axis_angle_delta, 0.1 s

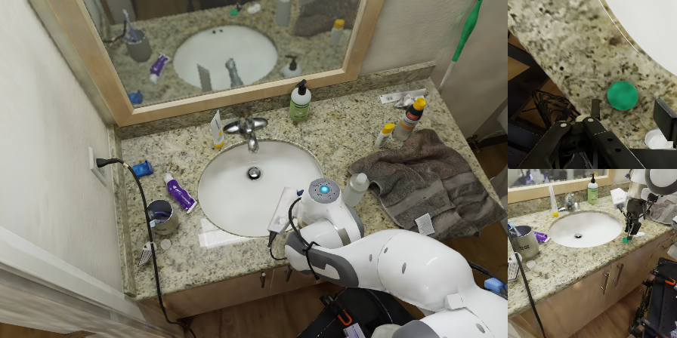R 367 -171 39, 1 1 -100, 45 -89 -1, 56. Camera 201 171 1172, 35 -29 -89, -65 -76 0

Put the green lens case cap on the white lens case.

position: 0.1 0.0 -2.1; rotation: -0.14 0.13 -0.98 5.2; gripper: 5.6
